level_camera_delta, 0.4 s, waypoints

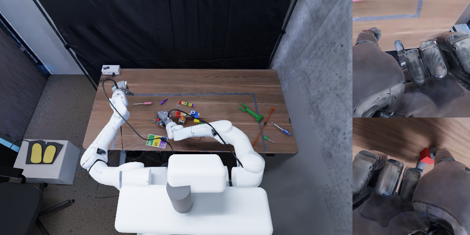R -170 1310 696, -35 93 11, -15 6 -99, 14, tips -47 -154 236, -46 -175 236, -25 -147 137, -3 -149 133, 15 -155 126. L -340 1100 800, 9 99 13, -68 -4 74, 30, tips -73 146 227, -72 185 227, -35 153 129, -16 156 127, 5 164 120. Camera 1321, -2 88 48, 100 2 0

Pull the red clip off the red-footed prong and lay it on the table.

R499489499499500501516t496507503i498495502 L500500500500500500503i500500500r500500500
